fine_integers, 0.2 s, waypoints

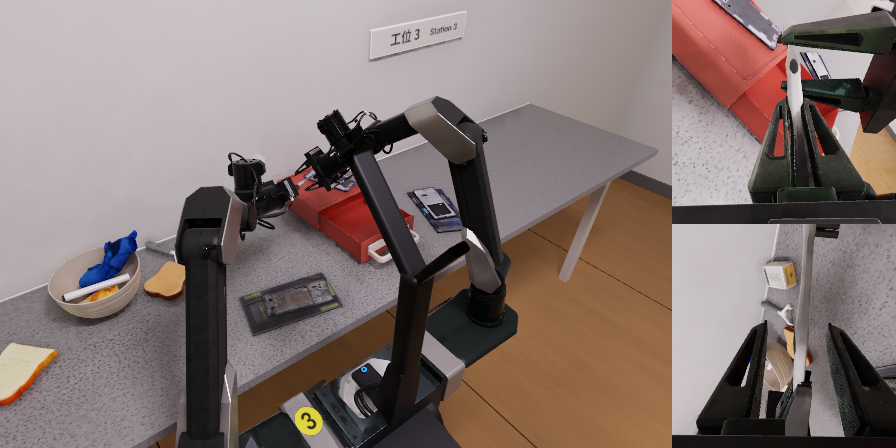R 438 -130 209, 67 35 -65, -62 -20 -75, 39. L 414 -86 210, 39 -88 -27, -61 -47 64, 10. Camera -393 373 800, 65 -47 -60, -59 -81 0
43799,-13008,20950,-19276,13143,-5042,3907,41354,-8559,21019,18960,-4177,8628,1031

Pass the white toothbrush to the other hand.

43796,-13010,20945,-19319,12998,-5102,4042,41354,-8559,21019,18960,-4177,8628,0
